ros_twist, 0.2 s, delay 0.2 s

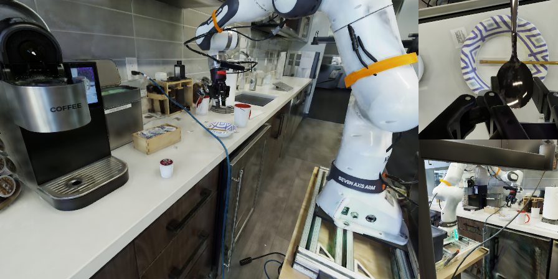R 551 -189 137, -28 16 -94, 18 98 11, 39. Camera 88 642 376, 48 -78 -41, -83 -55 6

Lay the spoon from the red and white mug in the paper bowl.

twist: {linear: {x: 0.002, y: 0.003, z: -0.019}, angular: {x: -0.01, y: 0.05, z: -0.02}}
gripper: {position: 0.000}
